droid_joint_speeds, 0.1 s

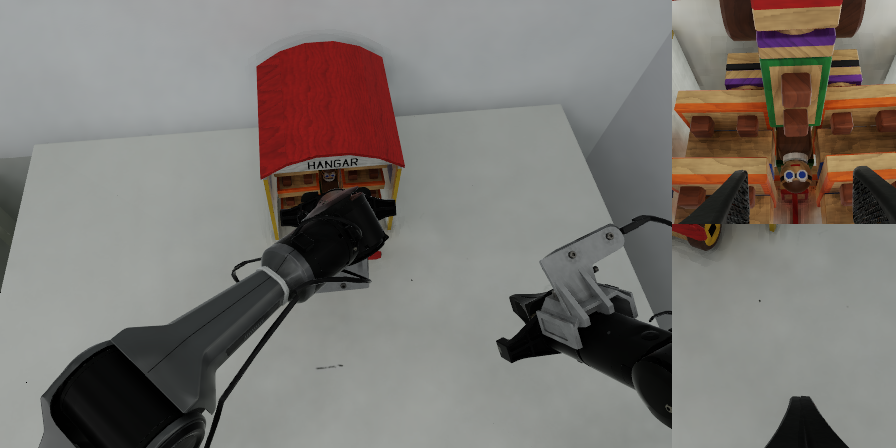R joints 18 52 -37 0 39 -1, 236 -206 188, 60 21 -77, 34 -94 0, 0. L joints -48 117 -94 38 50 115, 422 -6 151, 61 -1 -79, 1 100 -1, 44. Camera 31 36 772, 50 -6 -86, -11 -99 0

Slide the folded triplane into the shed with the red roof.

[0.00, 0.00, 0.00, 0.00, 0.00, 0.00, 1.00, 0.00, 0.01, 0.00, 0.00, -0.01, 0.00, 0.52]
